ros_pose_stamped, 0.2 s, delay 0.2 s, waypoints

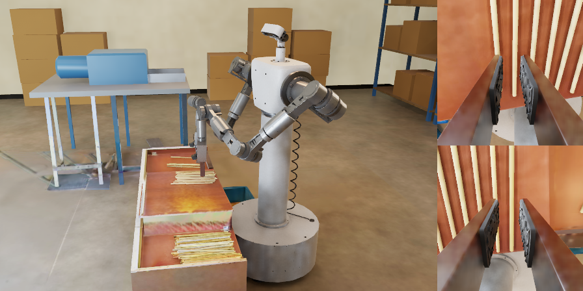R 345 -225 88, 9 10 -99, -33 -94 -12, 17. L 382 -39 95, 0 3 -100, -33 -94 -3, 14. Camera 953 1733 922, -33 -88 -34, -94 35 0
right_pose: {position: {x: 0.3447, y: -0.2247, z: 0.0880}, orientation: {x: -0.983, y: 0.169, z: -0.034, w: 0.055}}
right_gripper: {position: 0.0171}
left_pose: {position: {x: 0.3817, y: -0.0394, z: 0.0950}, orientation: {x: -0.986, y: 0.167, z: 0.002, w: 0.015}}
left_gripper: {position: 0.0144}

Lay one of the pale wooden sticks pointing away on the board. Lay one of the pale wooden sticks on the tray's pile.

right_pose: {position: {x: 0.3346, y: -0.2204, z: 0.0504}, orientation: {x: -0.984, y: 0.167, z: 0.000, w: 0.062}}
right_gripper: {position: 0.0127}
left_pose: {position: {x: 0.3787, y: -0.0427, z: 0.0758}, orientation: {x: -0.986, y: 0.168, z: 0.002, w: 0.017}}
left_gripper: {position: 0.0138}
